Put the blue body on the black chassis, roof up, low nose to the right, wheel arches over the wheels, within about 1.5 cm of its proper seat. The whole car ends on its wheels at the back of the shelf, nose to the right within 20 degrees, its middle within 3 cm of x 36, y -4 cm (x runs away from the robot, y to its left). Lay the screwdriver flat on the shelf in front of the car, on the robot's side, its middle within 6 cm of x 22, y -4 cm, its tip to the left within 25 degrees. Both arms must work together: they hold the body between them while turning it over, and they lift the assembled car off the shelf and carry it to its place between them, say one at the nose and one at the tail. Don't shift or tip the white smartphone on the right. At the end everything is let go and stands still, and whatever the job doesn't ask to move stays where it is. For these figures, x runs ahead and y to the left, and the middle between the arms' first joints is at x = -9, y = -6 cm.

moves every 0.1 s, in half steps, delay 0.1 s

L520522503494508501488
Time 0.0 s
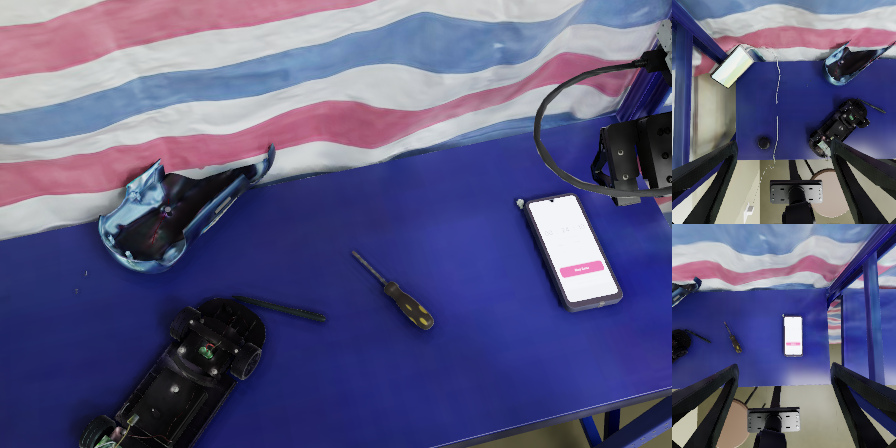C560 R573632343490588547598499522098 L400635302490590543597500523098

L539546504489518502488
L554558505488524503494
L556556502489526504500
L556552502490526507500
L556550502490526507500
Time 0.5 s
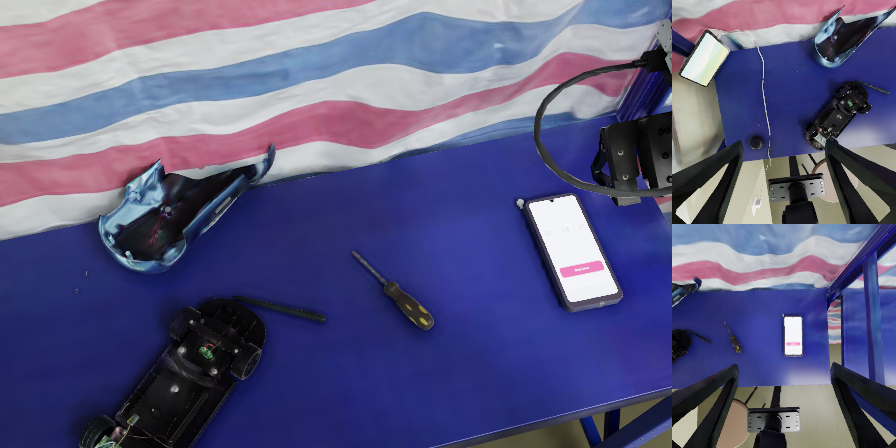C560 R573632343490588547598499522098 L409647304496594535600501509087

L555554504488526506500
L553554503488524506500
L552556504488524506500
L554560505486524505500
L555564507485524504500
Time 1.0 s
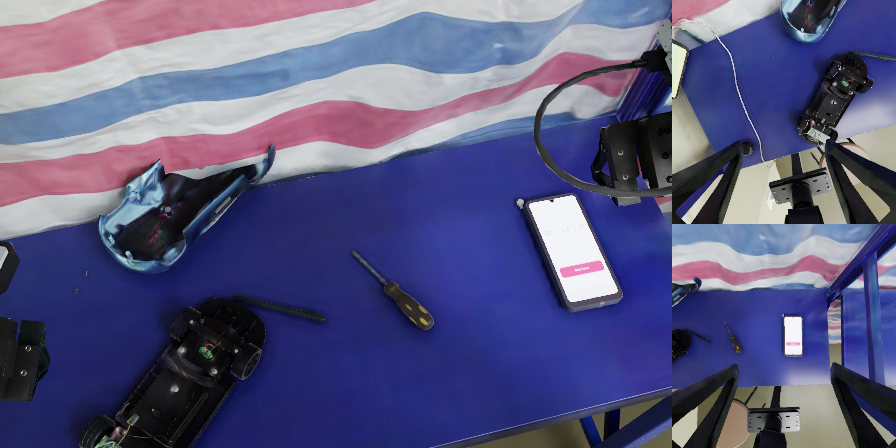C560 R573632343490588547598499522098 L422659304500596526599503489087

L555564507485524504500
L555564507485524504500
L555564507485524504500
L554566505485524504500
L555566504485524504500
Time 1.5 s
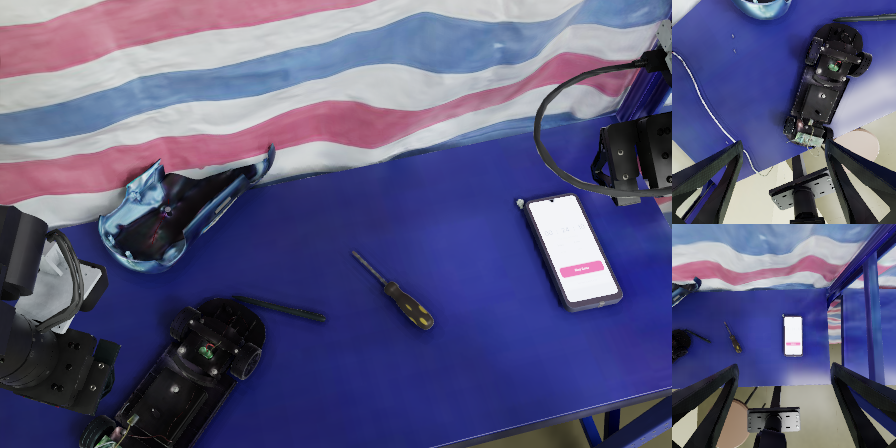C560 R573632343490588547598499522098 L434673305502599515596503471087

L555564504485526504500
L552560504486524505500
L538542503489518504500
L532536501492516504500
L528532503493516502500
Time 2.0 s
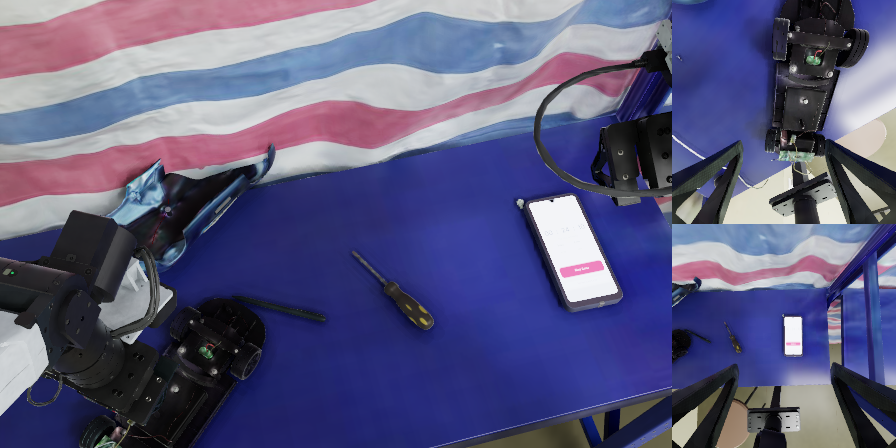C560 R573632343490588547598499522098 L444685306501600505590501457087

L528532503493516502500
L524530501493514502500
L522524501494514501500
L519520502497512500500
L516518502497512500500
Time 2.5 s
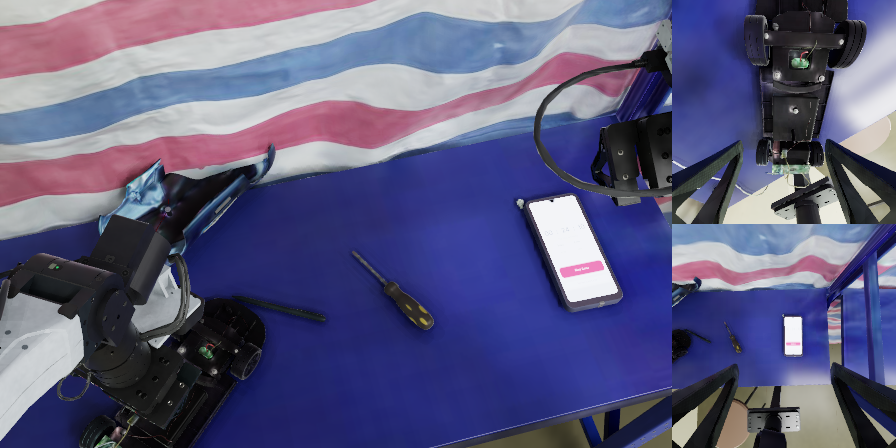C560 R573632343490588547598499522098 L448690306500600501587500451087

L517516500497510500500
L517518500496510499500
L517516500496510499500
L514512501497508500500
L510506503500508500500
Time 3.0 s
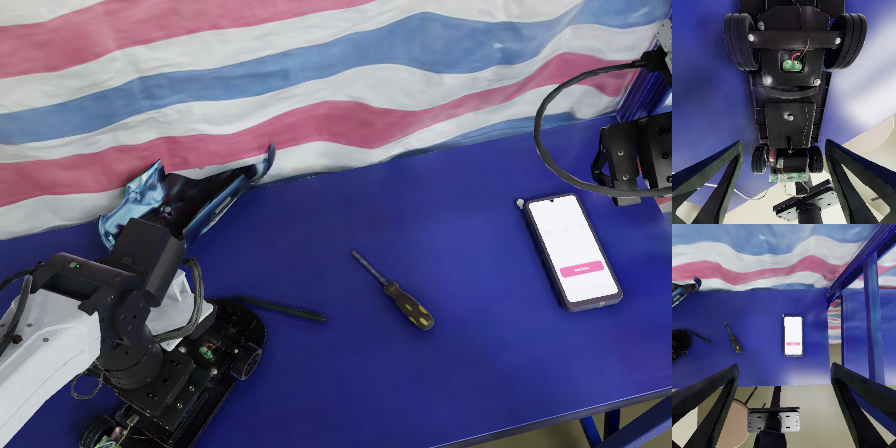C560 R573632343490588547598499522098 L450693306499600498585500448087

L508502503
L508502503
L506502502
L506502502
L504502501
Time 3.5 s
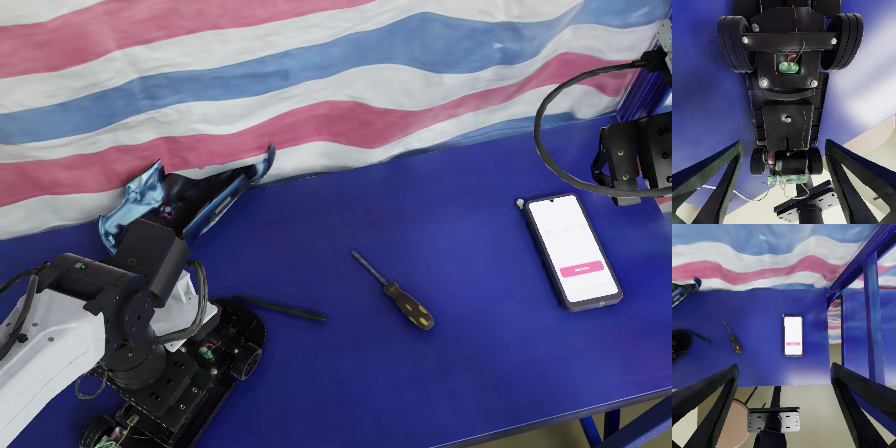C560 R573632343490588547598499522098 L451693307499600498585500447087

L504502501
hold
hold
hold
hold
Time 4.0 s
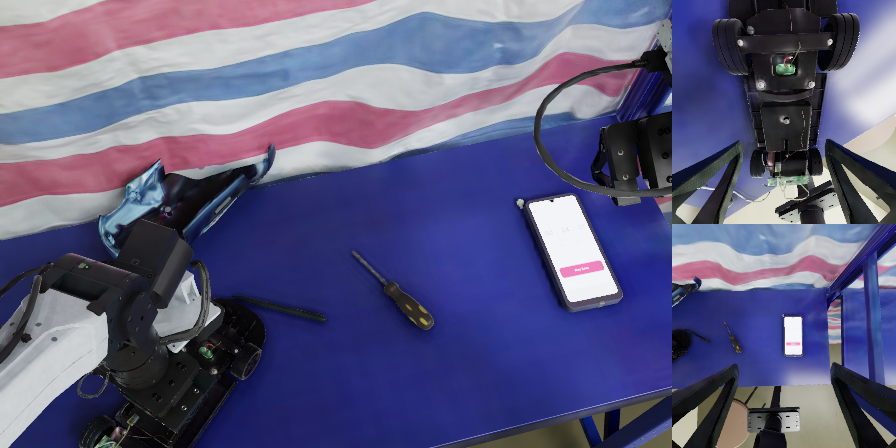C560 R573632343490588547598499522098 L451693307499600498584500445087

L502518501500498500495
L502534501
L499544494
L497536490
L496528492
L496524495
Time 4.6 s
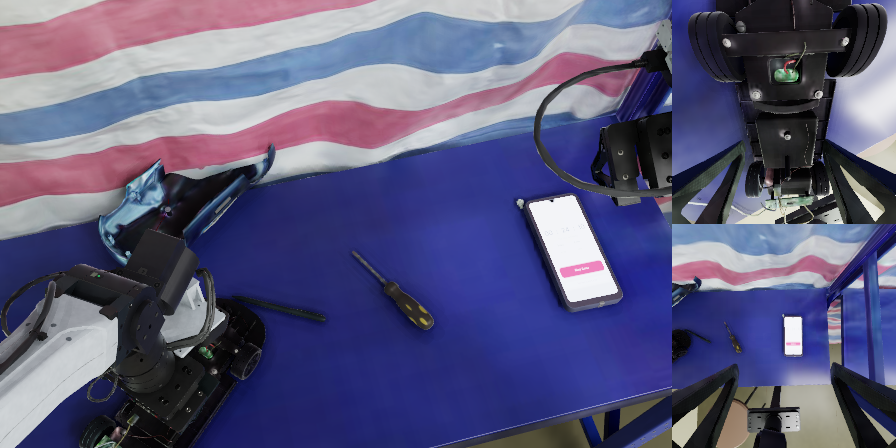C560 R573632343490588547598499522098 L452699307500600499584500445083

L498522493
L498522493
L498520493
L498520493
L498518493
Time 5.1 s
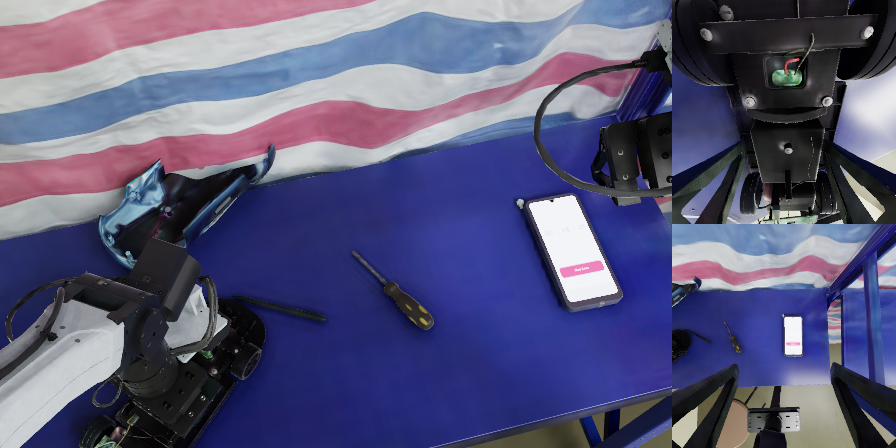C560 R573632343490588547598499522098 L452703307500600499584500445083

L496512495
L498506496
L496506495
L498506496
L496504495
L498504496
L498504496
L498504496
L498504496
L498504496
L498504496
L498504496
L498504496497500500460
L498504496497500500460
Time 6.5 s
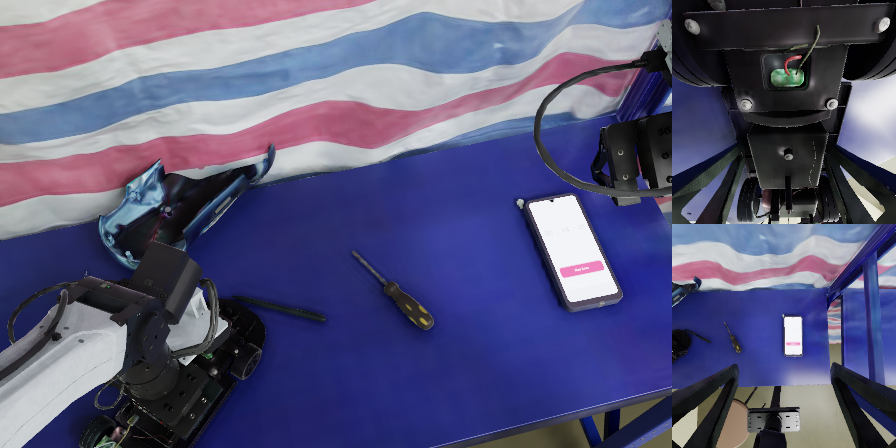C560 R573633343490588547598499522098 L452705307500600499584499445072

L495502496499500502460
L495502496499500502460
L495502496499500502460
L495486496
L495468496
L496450499
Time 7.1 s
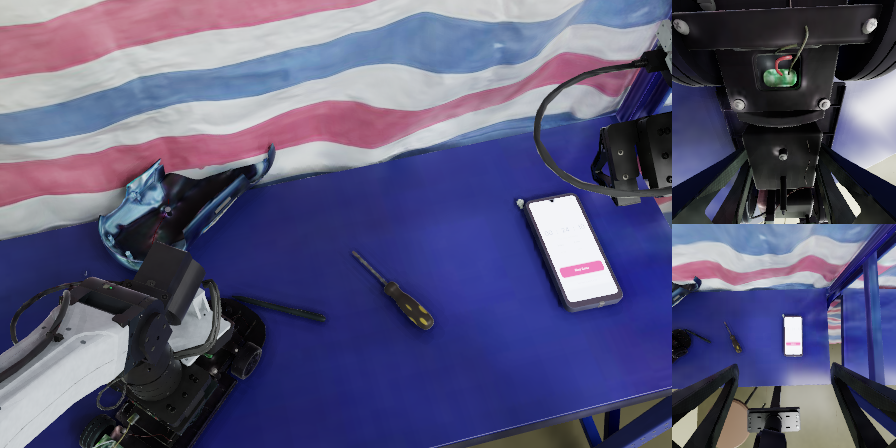C560 R573633343490588547598499522098 L452705307500600499584499445062

L498432503
L502438517508500496490
L508444529515500494490
L512448534516500492490
L512450531516500492490
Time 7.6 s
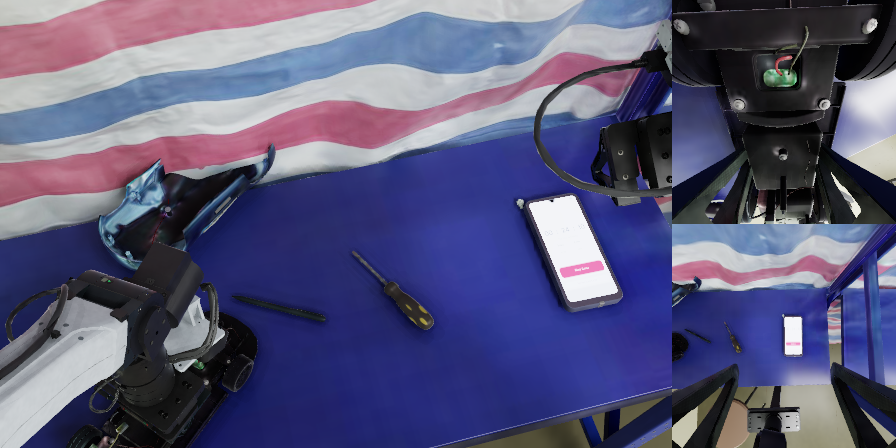C560 R573633343491588547598499522098 L450702303496600491584499446062

L510452533518500493490
L512452531516500492490
L510458527515500494490
L508474516509500494490
L502492504
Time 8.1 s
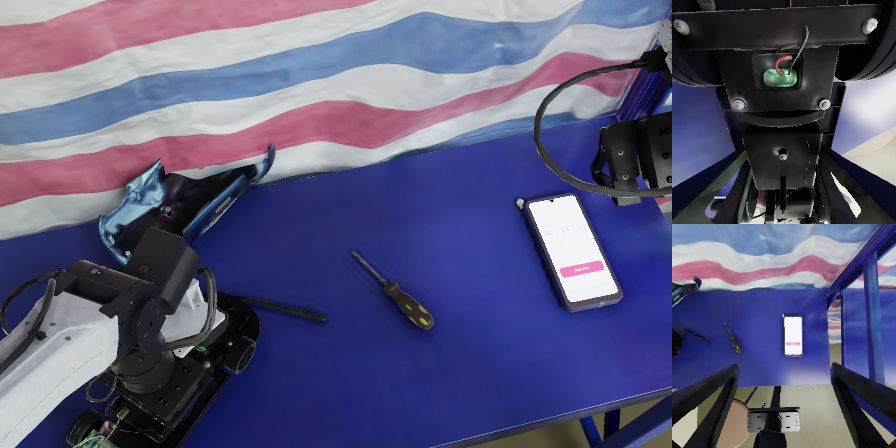C560 R573633343491588547598499522098 L452697307499600498584500446062

hold
hold
hold
hold
L510498527500512500490
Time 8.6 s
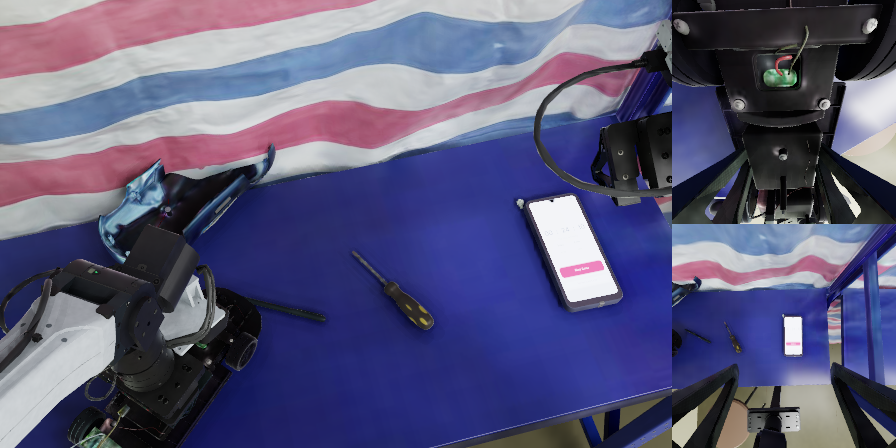C560 R573633343491588547598499522098 L452696307500600499584500446062

L519496557500522500490
L526498575500526500490
L527512578496530502490
L524516571495532504490
L526518572496532502490
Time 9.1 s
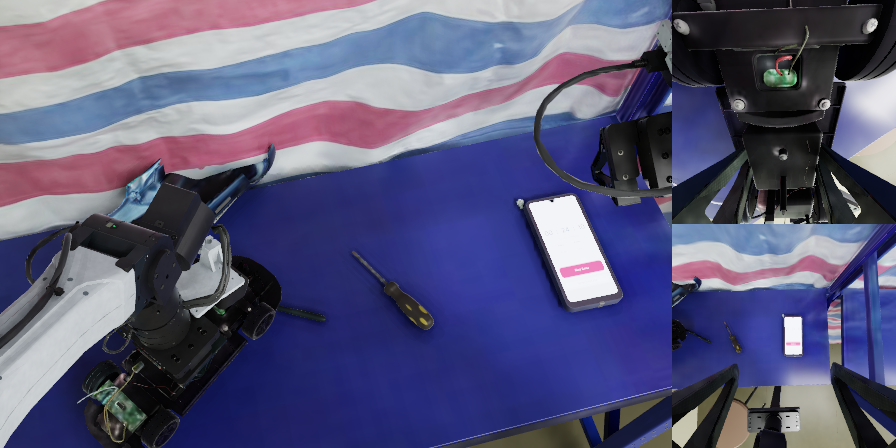C560 R573633343491588547598499522098 L457693319500600500576500436062

L526520572496532502490
L526524575496530502490
L524530571496528502490
L516528545496520502490
L512536531496516502490
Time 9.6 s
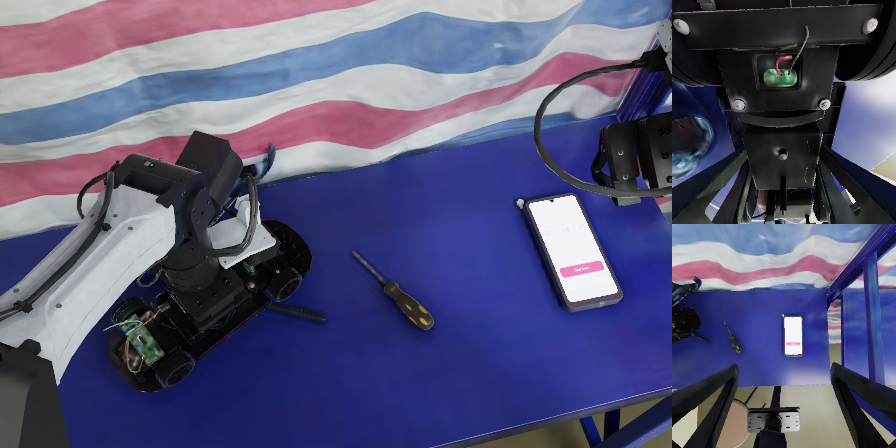C560 R573633343491588547598499522098 L462694335500600500564500423062

L510538527496514502490
L511542528496512502490
L509544522495510504490
L504542511495508504490
L501540506496504502490
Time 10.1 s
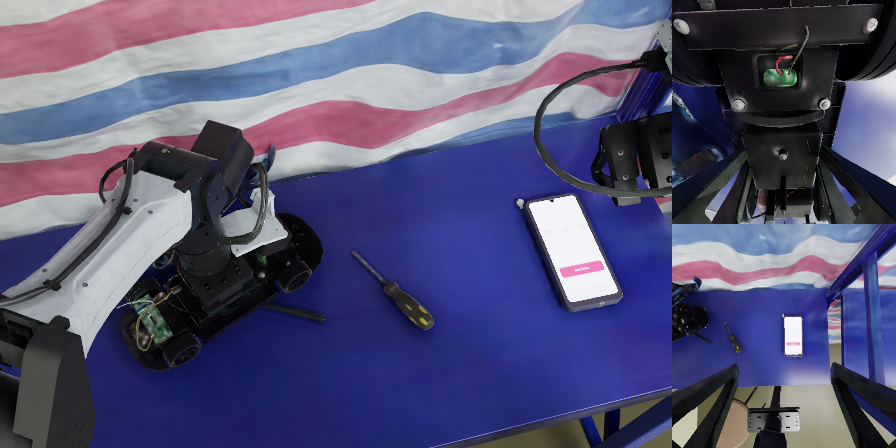C560 R573633343491588547598499522098 L464698340500600500558500419062

L500540503
L500544500
L500550497493502502490
L497554490492502504490
L496552489492502504490
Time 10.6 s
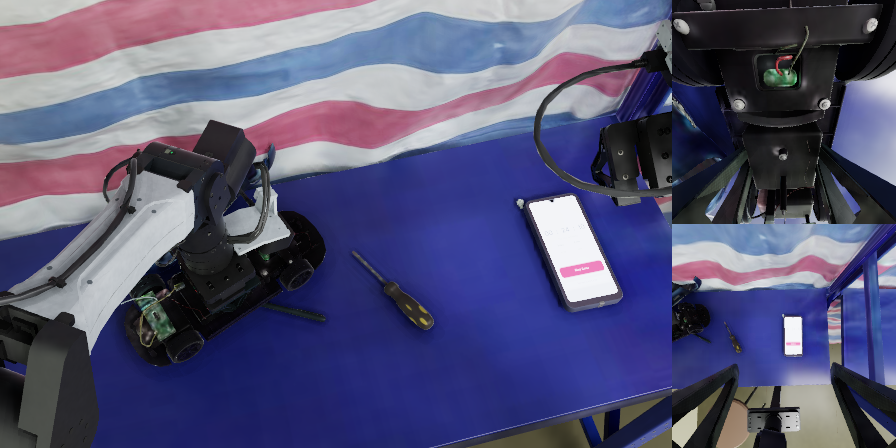C560 R573633343491588547598499522098 L465699342501600502557501418062

L495546486490500503490
L495542486489500504490
L495542486489500504490
L495540486489500504490
L495538486492500504490
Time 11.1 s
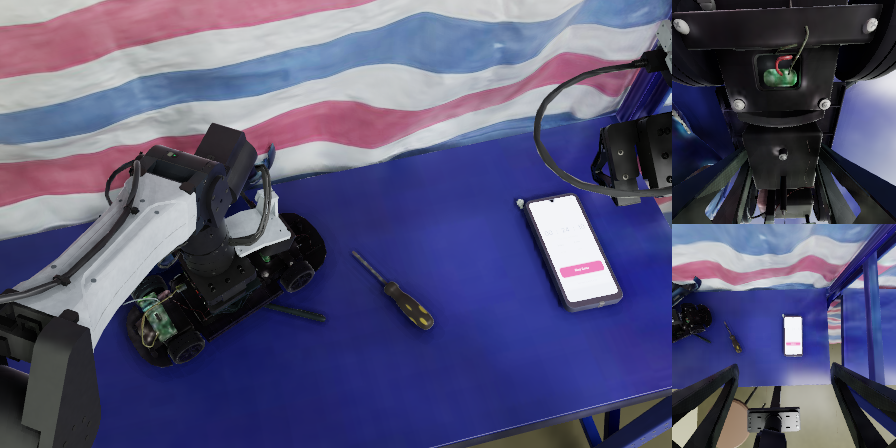C560 R573633343491588547598499522098 L465701342501600502557501418062

L497530488493500502490
L497520490
L500512497
L500508497
L500506497
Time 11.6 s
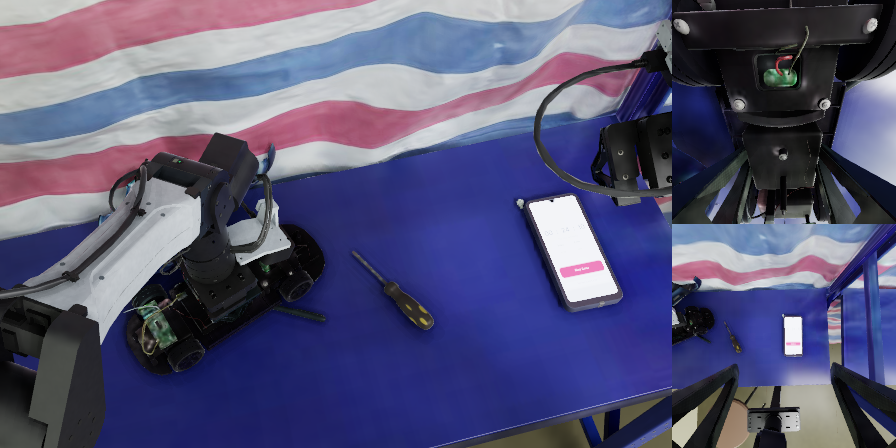C560 R573633343491588547598499522098 L465704340499600499557499418062

L500506497
L500506497
L500506497
L500506497499500502521
L500506497499500502521
L500504497499500502518
L498506493
L499506494
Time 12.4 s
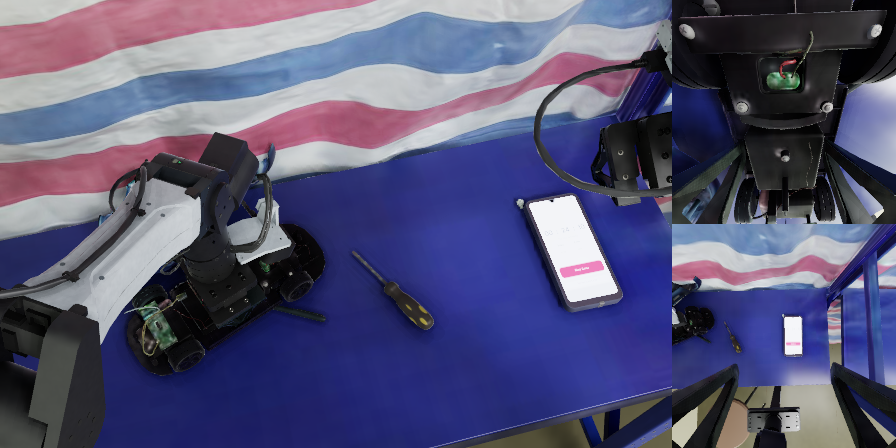C560 R573633343491588547598499522098 L465705341500600499557500418082

L499504494
L498476493
L496448495
L500422500
L507398520510500497500
L508414529514500495500
L508440526514500495500
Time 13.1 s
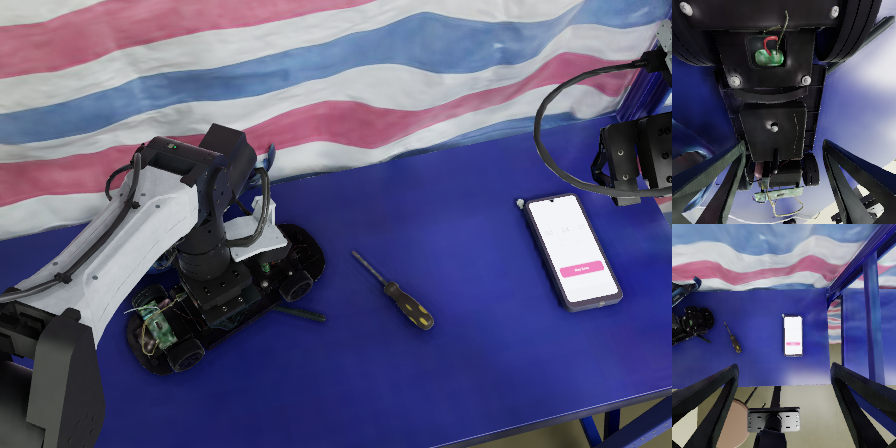C560 R573633343491588547598499522098 L464698338497600493557496418082

L507458520512500497500
L507462518511500496500
L507462518511500496500
L505468514510500497500
L504476508507500498500
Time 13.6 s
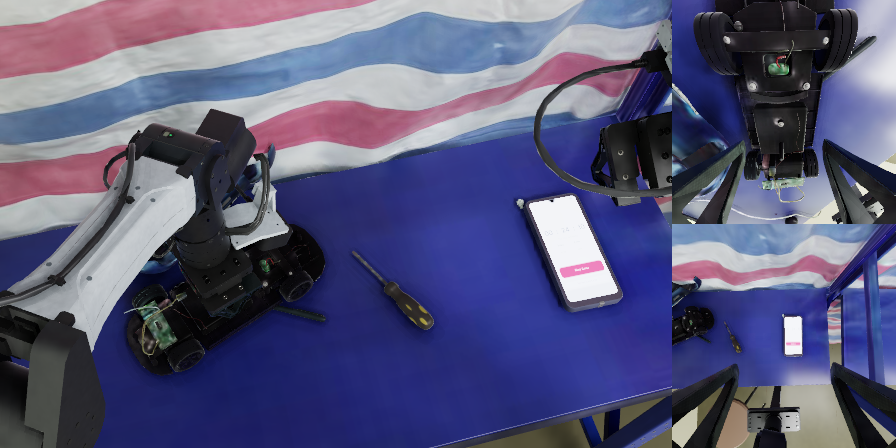C560 R573633343491588547598499522098 L464694340498600496557497418082

L502480504
L500482503
L500484503
L500488503
L500494503
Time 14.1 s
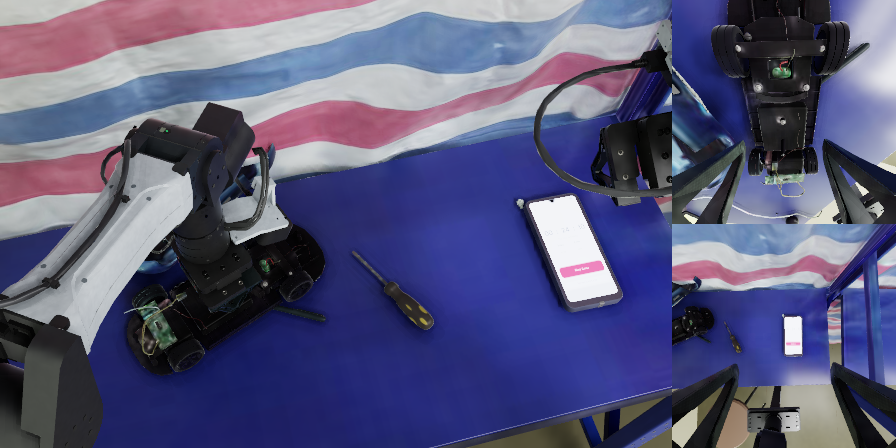C560 R573633343491588547598499522098 L465692341499600498557499418082

hold
hold
hold
R485506506502494501460 L493474500499494494484
R470510513504486505460 L489444502500490490484
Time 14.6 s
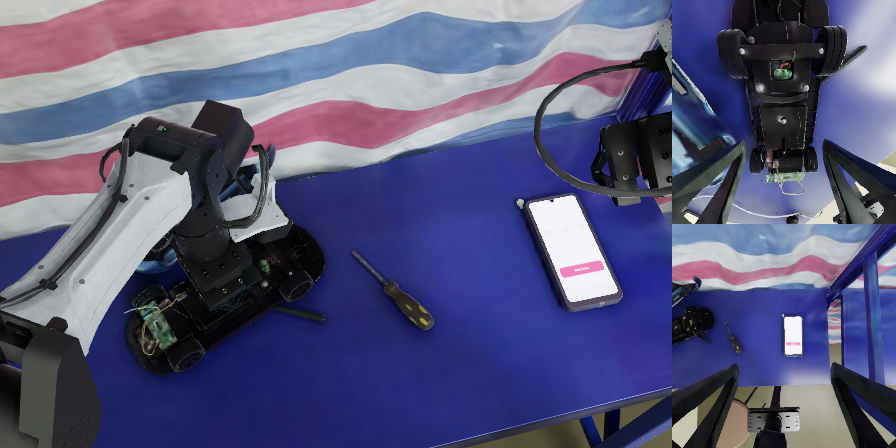C560 R573633343491588547598499522088 L464691340499600498557499418078

R457514518505480506460 L485420506502484484492
R463510512502482507460 L488438509504486485500
R456512512504480508460 L483440510503482482500
R448514519504476511472 L475442506498478479500
R445516516503474510488 L471442508497476478500
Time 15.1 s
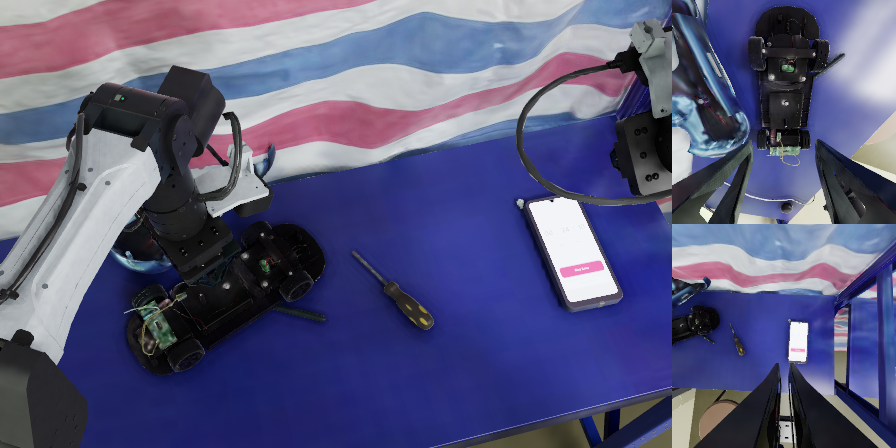C560 R568635346485586548595500530006 L461677341506600499562496422067

R436518519503470512500 L476460512499470472500
R428524523505466514500 L486482509498466466500
R419528524505464514500 L490498503493462462500
R418528523502462514500 L490502497492460461500
R418526523504462515500 L490504497491460458500
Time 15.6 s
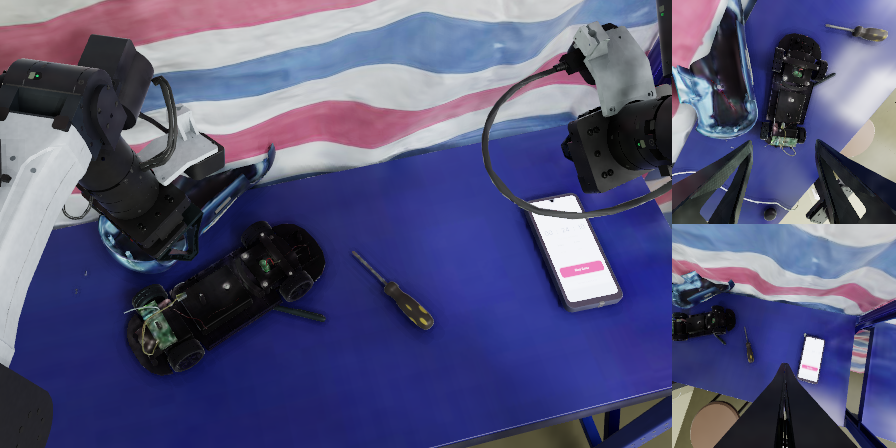C560 R556638351472583548588503547000 L455669343522597504575485435067

R418526523504460515500 L488506496490460457500
R417528520504460515500 L485508496490460457500
R414526521505460514500 L485508496490460457500
R416528519505460514500 L485510496488460456500
R417526517504460515500 L485510496488460456500
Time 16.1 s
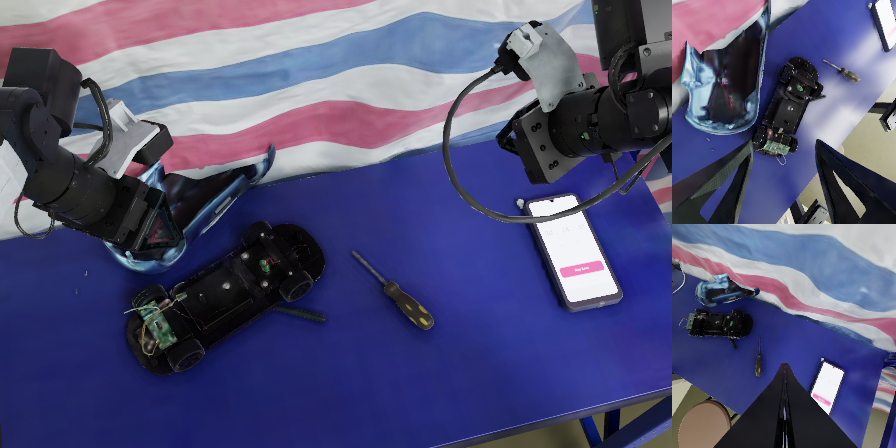C560 R542643358456578544576506565000 L450668344542590512583467456067

R418528516504460515500 L484510498488460456500
R415526516504458515500 L485510496489462454500
R416526515504458515500 L484508495489462454500
R415524516505458516500 L484508495488462453500
R416516519508458516500 L484508495488462453500
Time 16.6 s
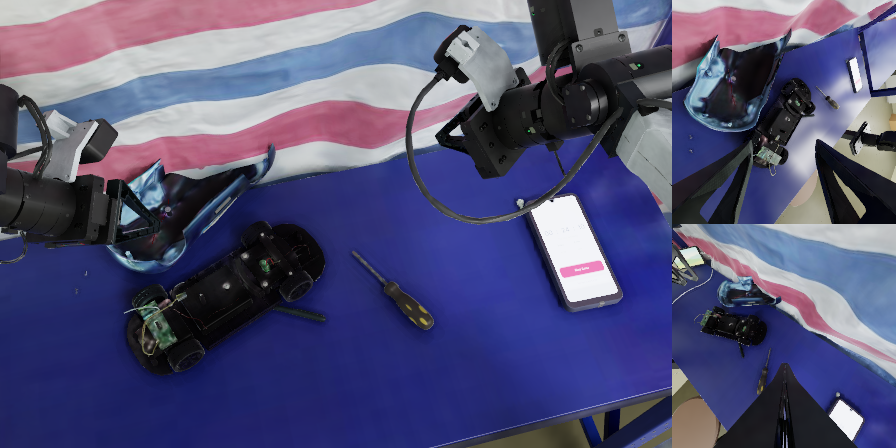C560 R528650363442574534559509580000 L444668346557578525582447477067

R416508519510458517500 L484510495488462453500
R413502522511458518500 L483512492486462452500
R413498522513458520500 L484512491486462452500
R414500521513458520500 L486514489483462452500
R414502521511458518500 L486516489483462452500
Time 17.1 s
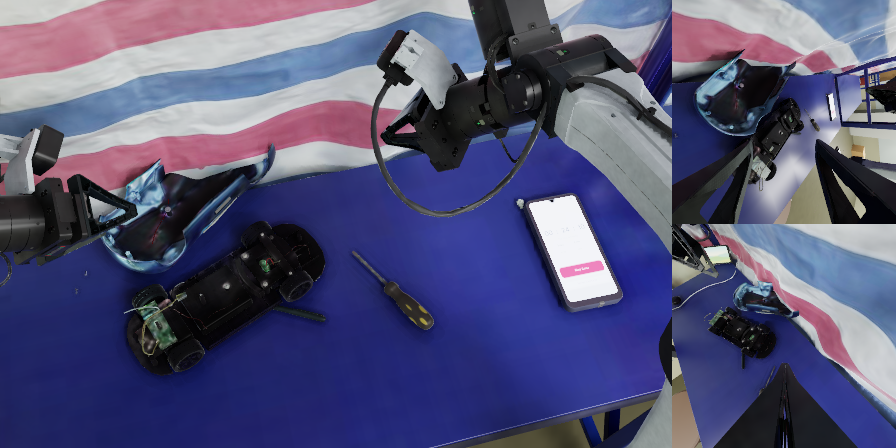C560 R513657369431569522539510592000 L439668349566562542570429495067

R414502521511458518500 L486520489482462451500
R414502521513458520500 L485524486480462450500
R417504517513458520500 L485532484480464450500
R418504516510458520500 L482536484479464449500
R426502512508460519500 L478562483478470453500
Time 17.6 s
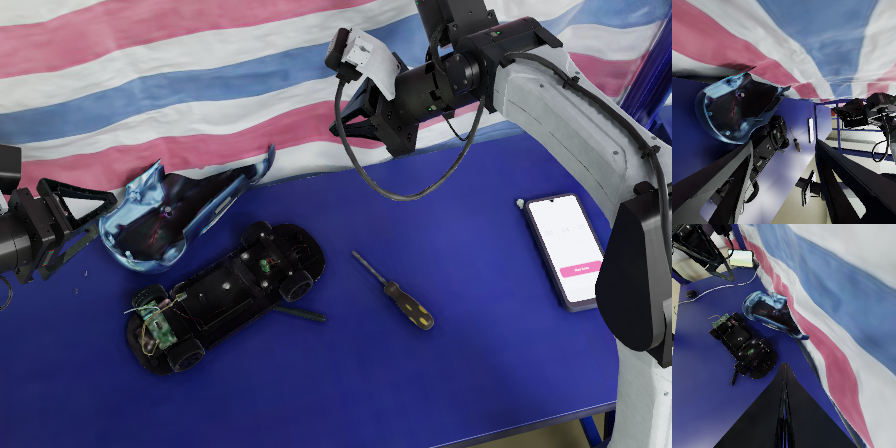C560 R499661375422562508516507598000 L434668351566545560551414507067

R434502508508464519500 L475586484476474459500
R442500507508468516500 L475602484476480465500
R457494500506476515500 L484598485476486472500
R460494500506478512500 L489600482474490475500
R464494498503480512500 L493590482480492480500
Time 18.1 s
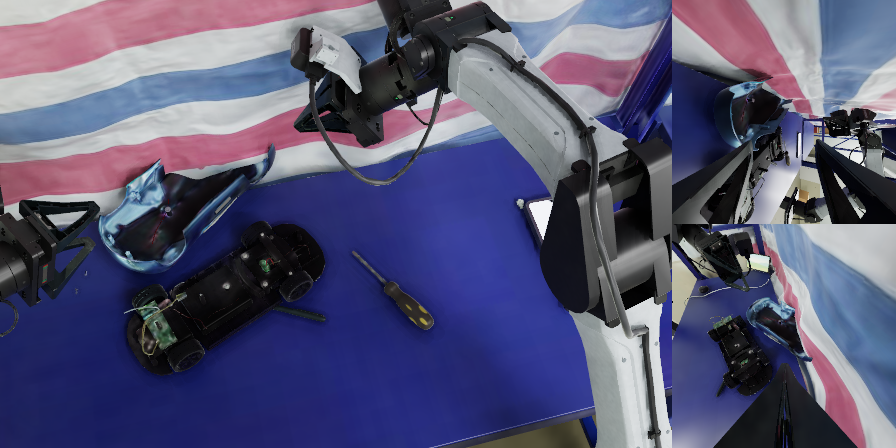C560 R489664378419558497499504600000 L429676351563534570534407515067

R464496501503482512500 L495586484483492482500
R470500497502484511500 L496586479483494482500
R474500495503486510500 L497578480482494484500
R475498494501486508500 L496572479482496487500
R476496495501486508500 L497566480484496488500
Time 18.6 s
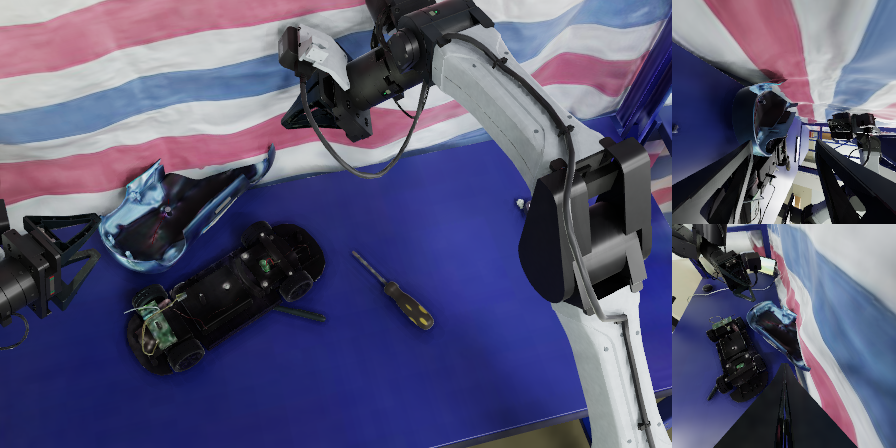C560 R485664380417556493493502600000 L428684352562531572527405518067

R476498495500488510500 L497564480486496489500
R476500495500488510500 L497566480486496489500
R478500493498488509500 L497568480484496488500
R480498493500490507500 L498562479486498489500
R483498492500492507500 L500556477484498491500
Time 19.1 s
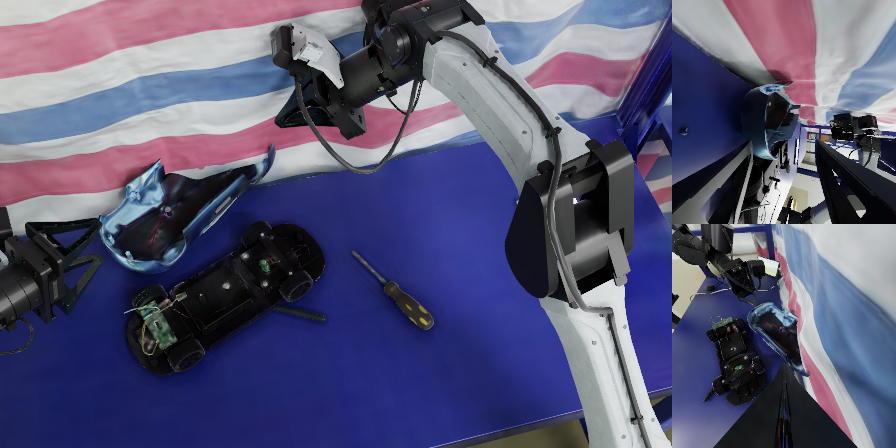C560 R483665381417555490489501599000 L427687352561530573524405519067

R486496492500492507500 L500548477486500492500
R486496492498494506500 L501546478488500493500
R486496492498494506500 L501546478488500493500
R489500492496494505500 L501546478488500493500
R492500494498496503500 L500538483489500494500
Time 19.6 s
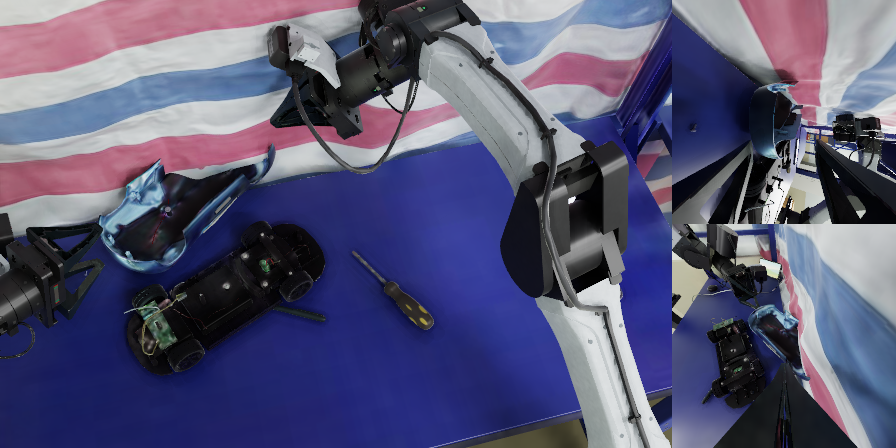C560 R482664380416554489487501599000 L427690351561531573522405522067

L500520490495500496500
L501506496
hold
hold
hold
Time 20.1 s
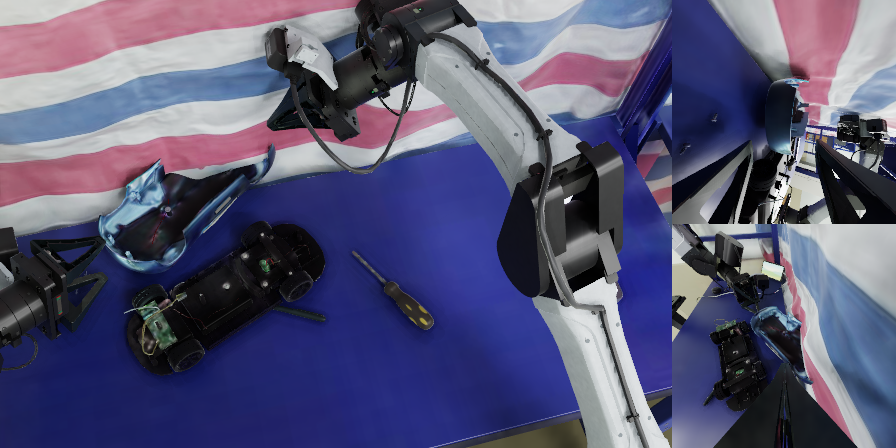C560 R481665380416552487485501599000 L427694349562532572520405525067

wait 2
L509506512
L517510520
L524512525
L521504526
L518496529
L513492532
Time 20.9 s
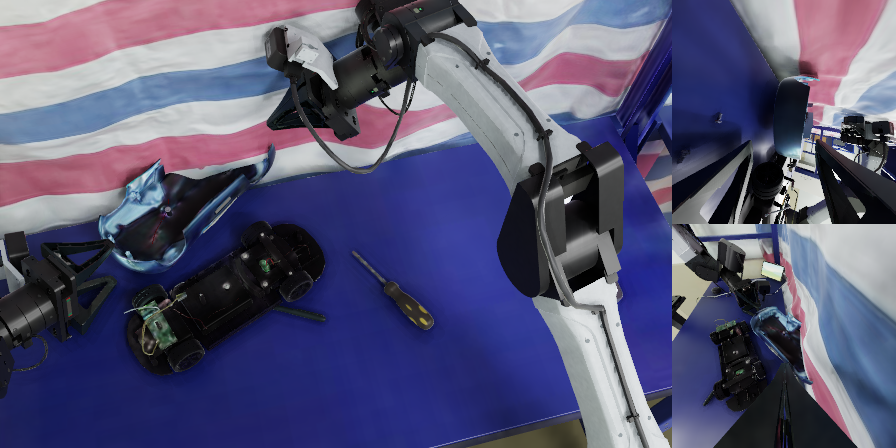C560 R481664380416552487485501599000 L429697350563532571519405527067

L512490537505500504500
L514490538506500505500
L515488536506500505500
L516490535505498506500
L512488531505498506500
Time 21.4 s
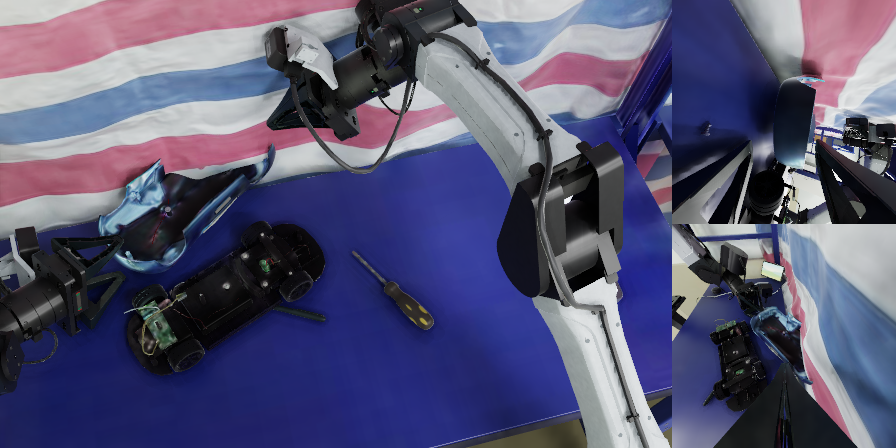C560 R481664380416552487485501599000 L431699352563533570519406527067

L507484528506498505500
L504484525506498505500
L504484525506498505500
L504484525506498505500
L504484525506498505500
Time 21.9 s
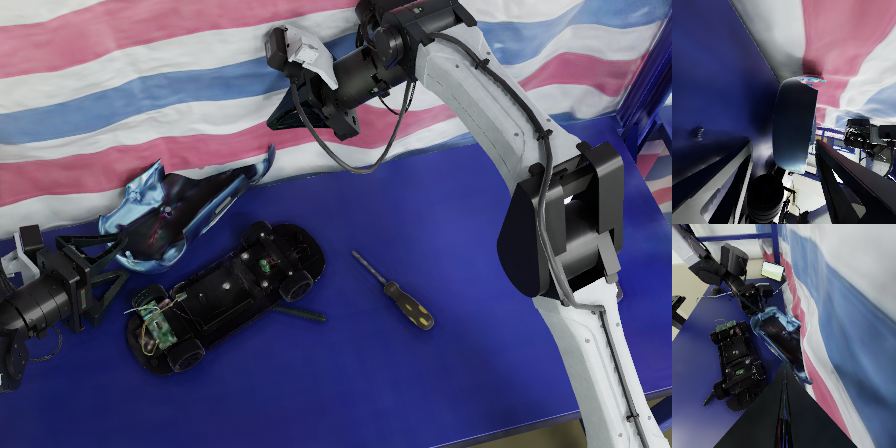C560 R481664380416552487485501599000 L432699354563533571519406527067

L504488518
L502494511
L501498506
hold
hold
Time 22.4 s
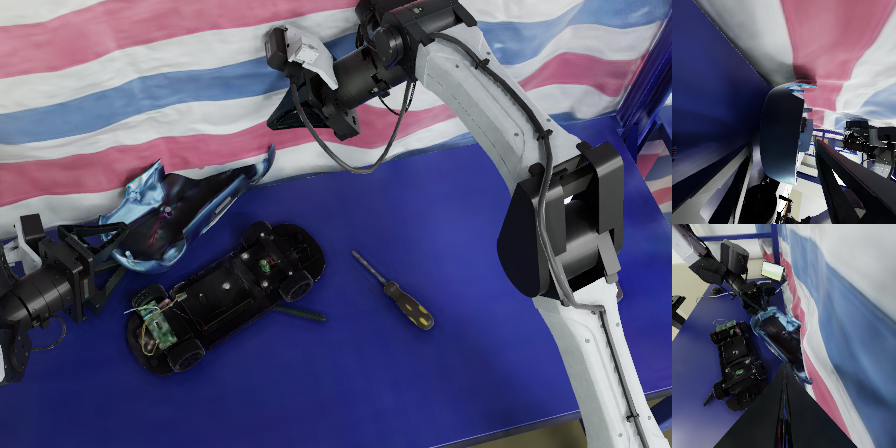C560 R481665380416552487485501599000 L432697356561532572521405525067

hold
hold
L500506497500502500488
L498512496500502500488
L498510496500502500460
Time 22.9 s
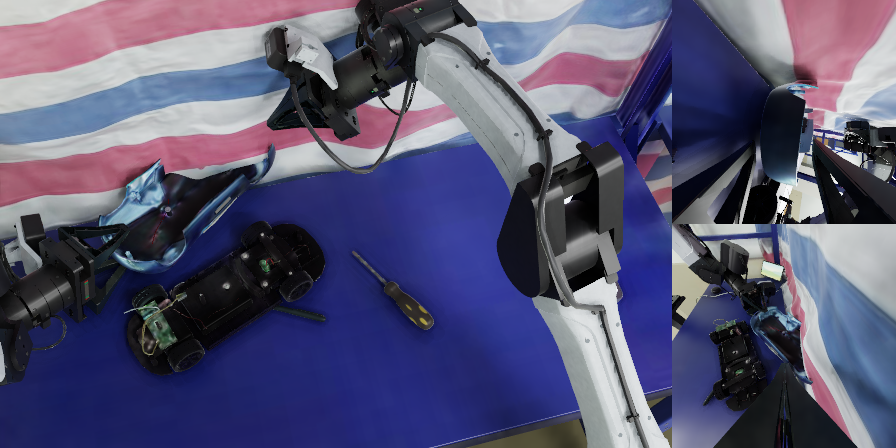C560 R481665380416552487486501599000 L432698356561533572521405525058

L498506496500502500460
L498500496503502500464
L498500496503502500470
L498500496500502500470
L499498494500502500470
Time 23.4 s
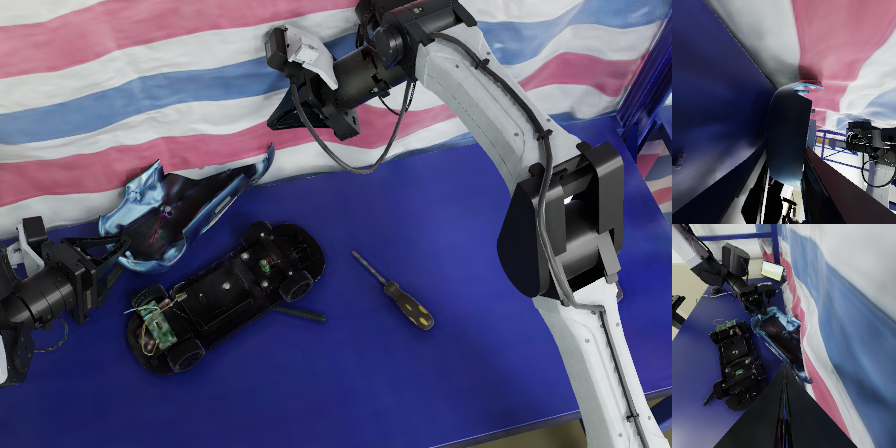C560 R481665380416552487486501599000 L432699356561533572521405525031

R496500499 L498478493
R494502498 L500458490500504500490
R490504497 L502438487503506500490
R487508498 L501422488507508500490
R488510496 L500412483512518501490
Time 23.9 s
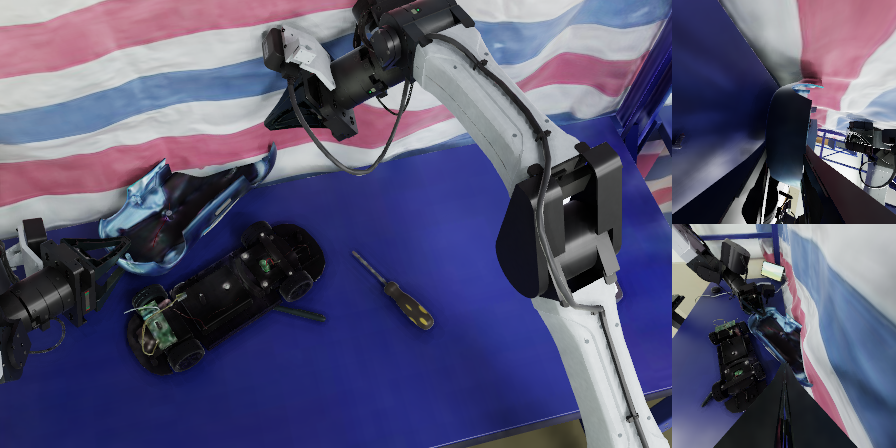C560 R480664379416552487485500599000 L433697354562536570520407530031

R491512496 L500408477514526501490
R494516495494502498500 L496410479520530503490
R496516495494504498500 L497414480525530504490
R498518496494504498500 L499422482525528504490
R500512493492502497500 L499428484525526504490
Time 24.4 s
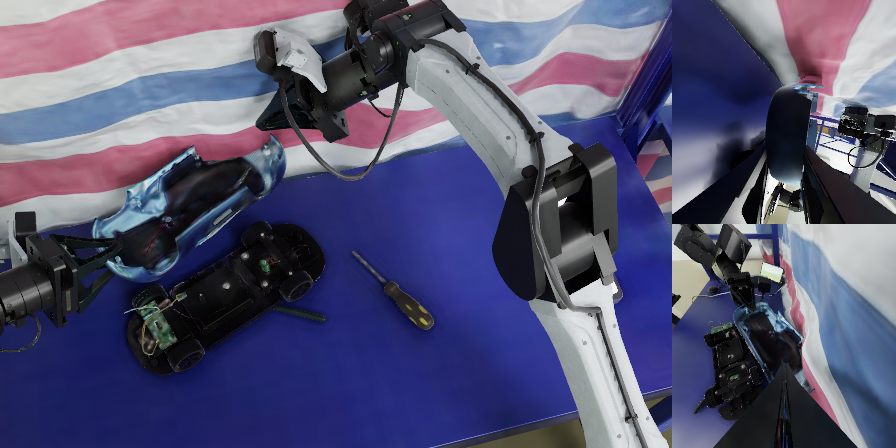C560 R478666380415552488485499599000 L433690349571538560522408532031

R500496493 L500432487523522502490
R499494494 L498434489524520501490
R499494494 L498436489524518501490
R498494496 L498436489523518500490
R498494496 L497438490522516501490
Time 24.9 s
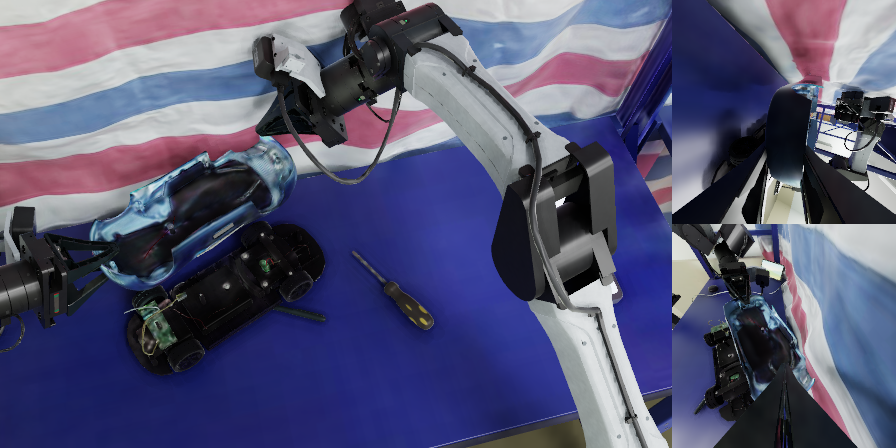C560 R478667379416552487485500599000 L434687346577537552525408529031

R498494496 L498442496523512500490
R501496496 L497446500523508500490
R501498496 L497450500518506499490
R502498497 L496452499517504498490
R502498497 L496452499516504499490
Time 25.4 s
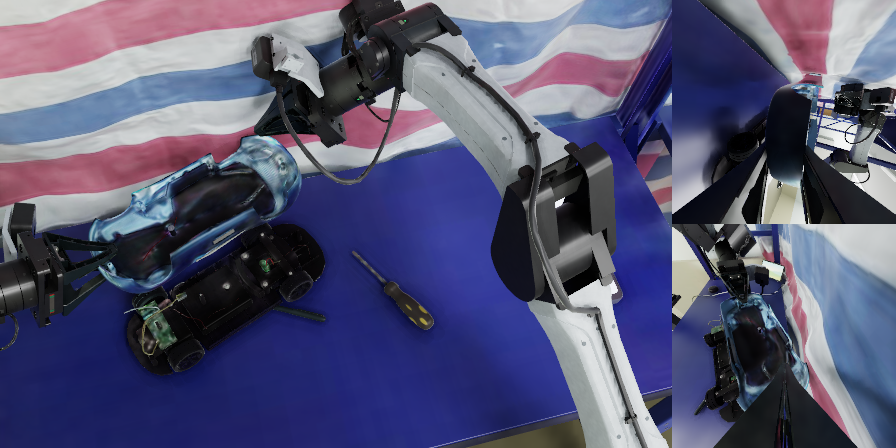C560 R477667379416552487485500599000 L434685345579536550527407524031

R502498497 L497460500512504497490
R502498497 L500474500508504499490
R501498498 L501492498
hold
hold
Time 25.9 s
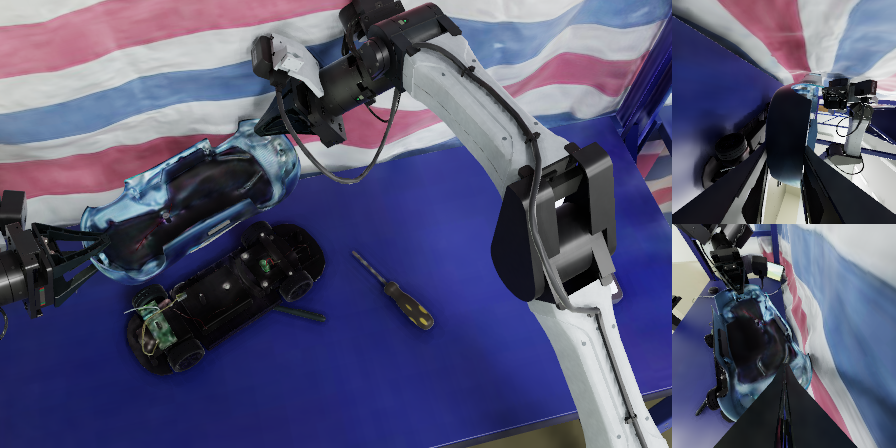C560 R477667379416552487486501599000 L433679346580532550527405517031

hold
hold
hold
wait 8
R496516499500498503500
R490530500
